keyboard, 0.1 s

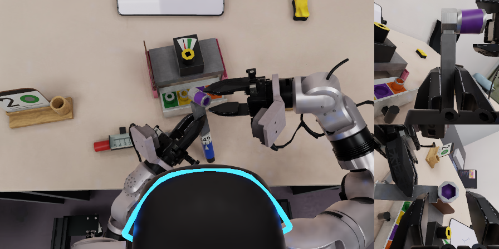R 45 472 192, -95 31 3, -27 -85 45, 38. L 18 529 181, 63 -16 76, 61 -50 -61, 14. Camera 671, 0 95 30, 100 0 0

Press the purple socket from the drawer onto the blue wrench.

R> d10 r3 s2 k1 L> r1 s1 e1 x14
